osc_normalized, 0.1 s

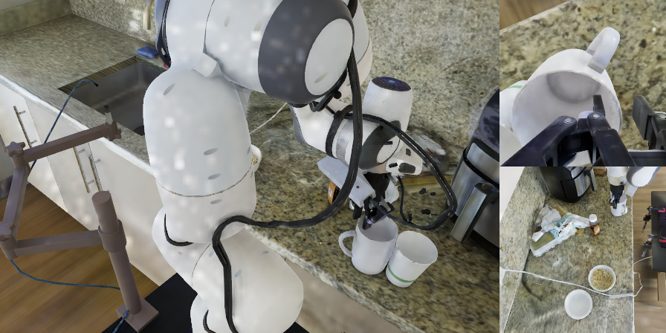R 416 -29 111, 0 -1 -100, 35 94 -1, 31. Camera -265 -279 816, 59 51 -63, 65 -76 0

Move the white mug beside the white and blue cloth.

[0.000, 0.000, 0.000, 0.004, 0.001, -0.002, 1.00]
